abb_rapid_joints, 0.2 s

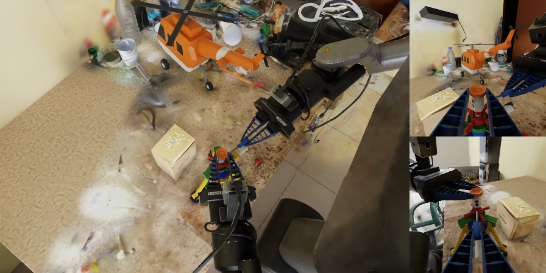R joints 13 -54 24 -110 54 -40 -16, 237 -89 170, 30 90 -32, 95 -32 0, 10. L joints 17 30 -39 -103 -15 -31 70, 256 -3 197, 65 -76 6, -76 -65 0, 26. Camera 156 215 733, 27 -40 -88, -82 -57 0
T_ROB_R: MoveAbsJ [13.1,-54.0,23.6,-110.2,54.2,-39.5,-15.7], vmax, fine, tool0;
T_ROB_R: g_MoveTo 10.1;
T_ROB_L: MoveAbsJ [17.2,30.0,-39.1,-103.5,-15.1,-30.5,70.4], vmax, fine, tool0;
T_ROB_L: g_MoveTo 26.1;

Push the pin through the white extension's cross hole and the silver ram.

T_ROB_R: g_MoveTo 0.0;
T_ROB_L: MoveAbsJ [16.4,30.1,-39.2,-102.2,-15.0,-31.3,70.2], vmax, fine, tool0;
T_ROB_L: g_MoveTo 0.0;
